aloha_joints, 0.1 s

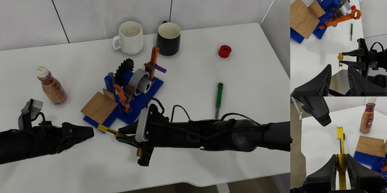R joints 40 102 -39 -49 -41 26, 238 54 136, 22 89 -41, 97 -26 -3, 16. L joints -1 69 -29 -72 53 44, 229 138 183, 31 -77 -56, -11 -61 78, 28. Camera 24 15 687, 50 -4 -86, -8 -100 0
[-0.020, 1.210, -0.507, -1.258, 0.928, 0.773, 0.28, 0.702, 1.774, -0.683, -0.847, -0.716, 0.446, 0.16]

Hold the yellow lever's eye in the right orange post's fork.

[-0.020, 1.210, -0.507, -1.258, 0.928, 0.773, 0.27, 0.708, 1.795, -0.685, -0.849, -0.759, 0.435, 0.00]
